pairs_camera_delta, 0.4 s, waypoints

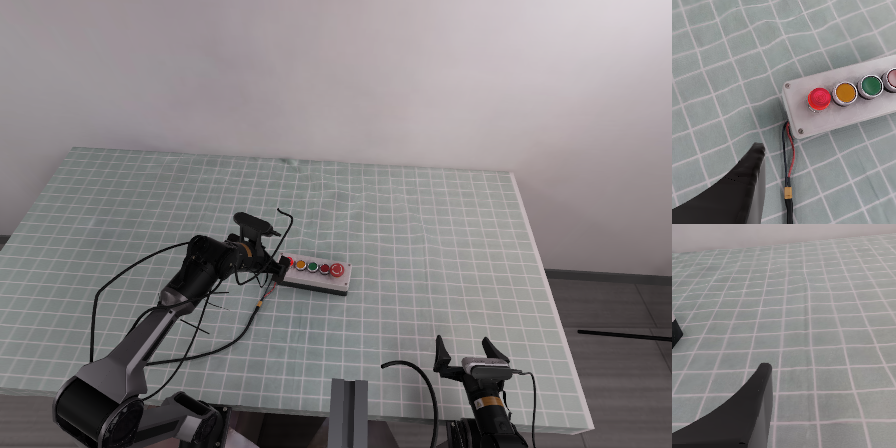R 280 262 798, -4 -60 80, 99 6 10, 100. L -159 75 823, 22 9 97, 90 37 -24, 99. Camera 935, 2 -57 -82

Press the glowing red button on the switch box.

R: position x=+0 y=+0 z=+0 | L: position x=+1 y=+3 z=+2 rotation rx=-0.6 ry=-0.2 rz=+0.2 grip=+1
